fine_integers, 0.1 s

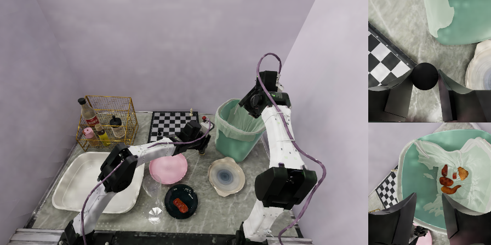R 476 -347 323, 76 -22 -62, -53 -76 -39, 45. L 446 -170 95, 59 -62 -51, -73 -68 -1, 39. Camera -99 -64 803, 70 0 -71, 3 -100 2
47649,-34725,32306,-25262,10513,-13229,4494,44612,-16951,9459,22375,-9781,12737,3884

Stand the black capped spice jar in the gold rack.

48133,-35054,33574,-24876,10396,-13845,4480,44661,-17358,8852,22366,-9839,12823,0
